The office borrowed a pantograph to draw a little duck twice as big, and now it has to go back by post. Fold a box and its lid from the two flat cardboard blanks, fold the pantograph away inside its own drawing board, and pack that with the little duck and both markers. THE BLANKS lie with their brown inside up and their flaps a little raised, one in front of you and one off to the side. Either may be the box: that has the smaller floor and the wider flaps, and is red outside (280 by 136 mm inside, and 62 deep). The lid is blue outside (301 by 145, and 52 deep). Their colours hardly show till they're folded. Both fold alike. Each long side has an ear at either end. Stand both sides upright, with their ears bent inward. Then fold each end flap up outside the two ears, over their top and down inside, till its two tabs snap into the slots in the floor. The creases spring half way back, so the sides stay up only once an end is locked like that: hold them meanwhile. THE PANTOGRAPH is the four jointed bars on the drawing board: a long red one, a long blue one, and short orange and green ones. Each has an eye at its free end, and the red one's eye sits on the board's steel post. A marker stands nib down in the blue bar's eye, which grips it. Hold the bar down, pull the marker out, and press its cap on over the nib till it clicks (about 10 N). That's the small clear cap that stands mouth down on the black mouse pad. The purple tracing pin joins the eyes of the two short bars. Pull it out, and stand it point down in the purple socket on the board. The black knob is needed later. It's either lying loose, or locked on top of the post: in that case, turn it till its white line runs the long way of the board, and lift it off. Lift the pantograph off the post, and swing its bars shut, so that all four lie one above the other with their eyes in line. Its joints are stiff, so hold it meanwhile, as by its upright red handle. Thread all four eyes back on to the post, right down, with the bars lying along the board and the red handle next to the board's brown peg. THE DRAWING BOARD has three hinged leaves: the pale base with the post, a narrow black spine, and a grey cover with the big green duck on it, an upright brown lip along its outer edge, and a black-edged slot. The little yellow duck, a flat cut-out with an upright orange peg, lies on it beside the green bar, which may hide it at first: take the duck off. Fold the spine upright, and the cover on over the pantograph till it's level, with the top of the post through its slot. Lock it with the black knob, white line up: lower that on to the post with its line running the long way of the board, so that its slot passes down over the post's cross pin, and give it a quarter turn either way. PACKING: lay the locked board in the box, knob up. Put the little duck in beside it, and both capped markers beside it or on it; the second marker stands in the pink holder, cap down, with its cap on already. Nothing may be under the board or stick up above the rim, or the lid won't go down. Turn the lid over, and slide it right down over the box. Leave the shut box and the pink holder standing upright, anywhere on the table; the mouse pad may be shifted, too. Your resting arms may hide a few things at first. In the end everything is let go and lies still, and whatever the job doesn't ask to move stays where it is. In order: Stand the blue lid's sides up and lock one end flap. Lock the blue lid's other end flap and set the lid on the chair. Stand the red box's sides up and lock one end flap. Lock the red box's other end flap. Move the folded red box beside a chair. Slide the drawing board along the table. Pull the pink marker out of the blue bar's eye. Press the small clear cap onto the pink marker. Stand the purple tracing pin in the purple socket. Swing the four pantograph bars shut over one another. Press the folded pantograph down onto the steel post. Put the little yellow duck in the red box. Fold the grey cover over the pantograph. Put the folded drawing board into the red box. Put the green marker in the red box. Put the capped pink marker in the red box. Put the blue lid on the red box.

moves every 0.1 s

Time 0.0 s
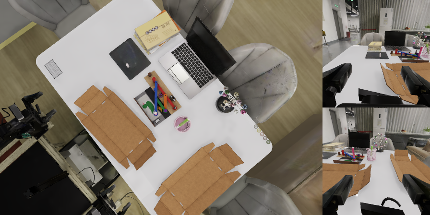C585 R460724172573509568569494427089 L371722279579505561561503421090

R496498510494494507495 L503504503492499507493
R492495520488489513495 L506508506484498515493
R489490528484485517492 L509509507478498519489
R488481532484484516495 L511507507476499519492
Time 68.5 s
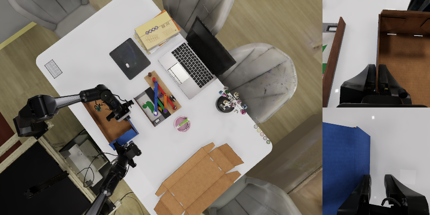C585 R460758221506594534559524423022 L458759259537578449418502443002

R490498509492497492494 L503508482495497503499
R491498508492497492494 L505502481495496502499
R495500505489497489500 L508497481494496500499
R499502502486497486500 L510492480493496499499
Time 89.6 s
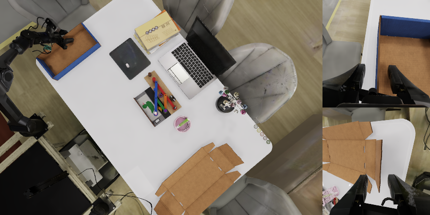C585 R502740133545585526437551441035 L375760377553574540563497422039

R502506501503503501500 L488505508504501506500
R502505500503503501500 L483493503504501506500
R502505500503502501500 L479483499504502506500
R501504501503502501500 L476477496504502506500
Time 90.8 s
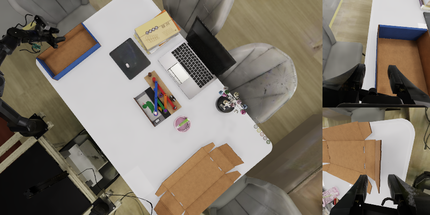C585 R502740132545585526436551442035 L369748373554574540563496422039

R501504501503502501500 L483494503504500506500
R501504501503502501500 L484495503504500506500
R501504501503502501500 L486499504504501506500
R502503501503502501500 L487501505503501506500
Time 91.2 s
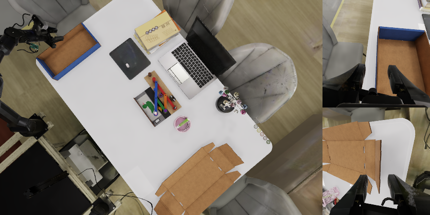C585 R502740132545585526436551443035 L369745372554574540563497422039

R501503501 L487503505503501506500
R500502501 L487503505503501506500
L487502506504500506500
L487502507504500506500
L487502507504500506500
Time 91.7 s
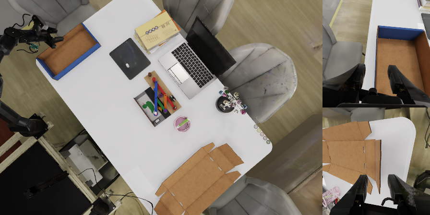C585 R502741133545585527436552444035 L369745372554575539563496422039

L487502507504500506500
L487502507504500506500
L487502507504501506500
L487502507505501506500
L487502507505501506500
L487502507505501506500
L487502507504500506500
L487502507504500506500
L487502507505501506500
L488502507505501506500
L487502507505501506500
L487502507504500506500
L487502507504500506500
L487502507505501506500
L488502507505501506500
L487502507505501506500
L487502507504500506500
L488502507504500506500
L488502507505501506500
L487502507505501506500
L487502507505501506500
R506508502 L487502507504501506500
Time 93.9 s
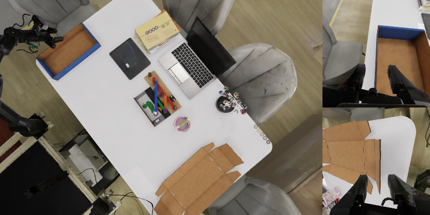C585 R502741133545585527435552445035 L368745372554575539563496422039

R510514504499500499500 L488502507504500506500
R511515505 L488502507505500506500
R510514506 L488502507505501506500
R508511506 L487502507505501506500
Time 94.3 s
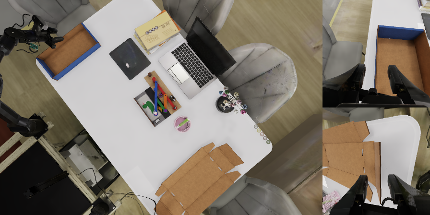C585 R505746134545585526434552446035 L368745372554575539563496422039

R506510505 L487502507504501506500
R505508505 L488502507504501506500
R504507505 L488502507505501506500
R504506505 L488502508505501506500
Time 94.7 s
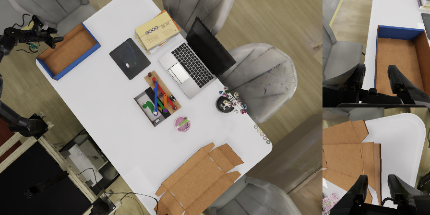C585 R507749134545585526434552446035 L368745372554575539563496422039

R504506506 L487502508505501506500
R503505505 L488502507505500506500
R502503504499498500465 L488502507505501506500
R501500504499498500465 L487502507504501506500
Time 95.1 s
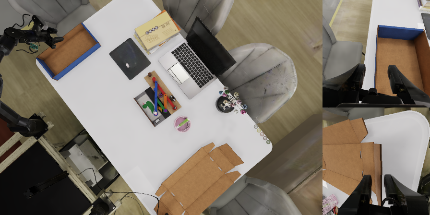C585 R508751135545585526434552446012 L368746371554575539563496422039

R500499503499498500480 L487502507504501506500
R500498502 L488502508505501506500
R500498502 L488502508505501506500
R500498502 L487502508505501506500
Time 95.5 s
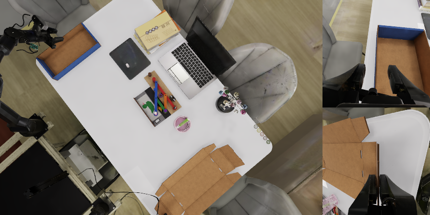C585 R508752135545585526434552446003 L368746371554575539563496422039

R500498502 L487502508505501506500
R500498502 L488502508505501506500
R500498502 L488502508505500506500
R500498502 L488502508505500506500
R500498501 L488502508505501506500
R500498501 L487502507504501506500
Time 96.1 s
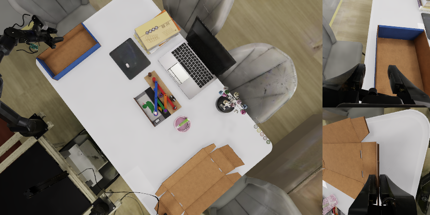C585 R508752135545586526433551446003 L368746371553575539563496422039

R500498501 L487502507504501506500
R501498501 L488502508505501506500
R501498501 L488502508505501506500
R500498501 L488502508505501506500
R500498501 L487502508505501506500
R501498501 L487502508505501506500
R501498501 L488502508505501506500
R495497496499498501499 L488502508505500506500
R489497492498498503499 L488502508505500506500
R480497483495496506499 L487502508505500506500
R473496474492495508499 L487502507504501506500
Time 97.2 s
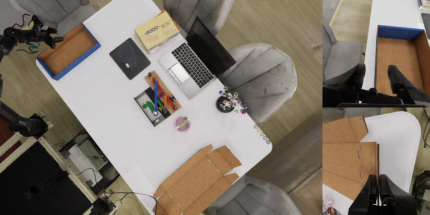C585 R504752132541588524433547443003 L368746371553575539563496422039

R482495468492489507499 L488502507504501506500
R494495465493484506499 L488502507505501506500
R504494467493479504499 L487502508505501506500
R507496470493477504499 L487502508505501506500
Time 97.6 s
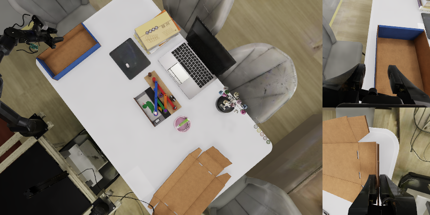C585 R503751121532592522440538430003 L368746371553575539563496422039

R508496474493477504499 L488502507505501506500
R508495476493477504499 L488502508505500506500
R509495479493477504499 L488502508505500506500
R509494481492477503499 L488502507504501506500
